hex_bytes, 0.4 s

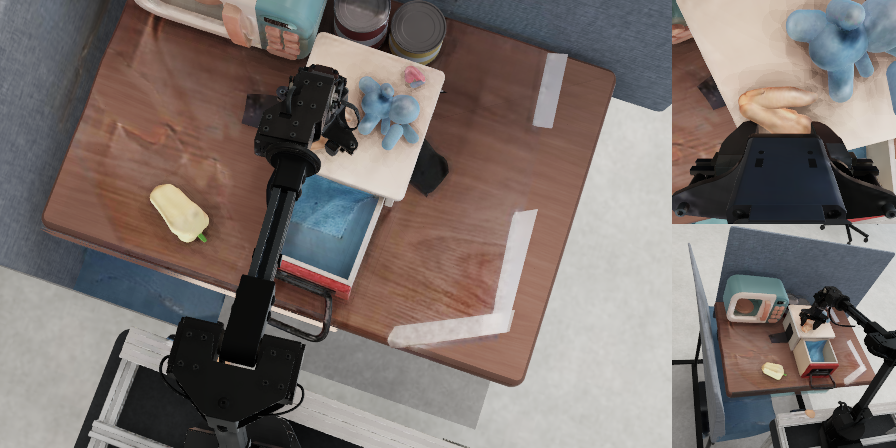R -19 1037 259, -1 100 2, 79 2 -61, 41. Camera 1161, 0 99 15, 100 0 0

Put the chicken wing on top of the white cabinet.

8207F27F881F81A7EE000
